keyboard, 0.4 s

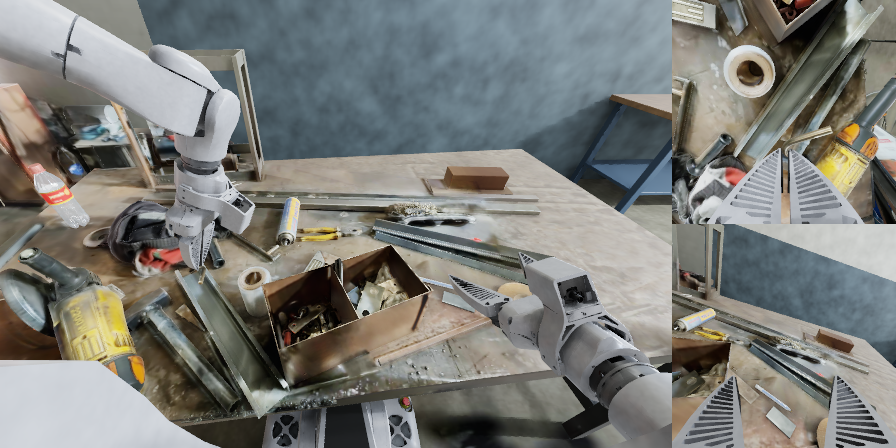R 281 381 335, -1 38 92, 94 -31 14, 119. L -297 431 399, -33 94 -2, -22 -9 -97, 7. Base. Camera 620, 0 63 78, 100 -1 0

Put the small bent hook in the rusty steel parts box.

L> d100 r25 s17 k1 e13 l7 x7
